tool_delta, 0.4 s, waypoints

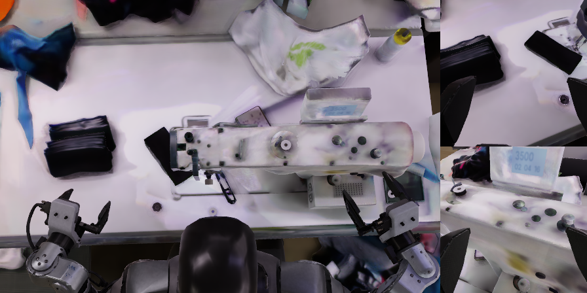R 284 818 49, -40 28 87, 92 6 40, 82. L -281 909 26, 27 60 76, 95 -3 -32, 82. Camera 1104, 0 99 15, 100 0 0

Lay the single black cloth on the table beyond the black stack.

R452475514512488498500 L493503554500495501500
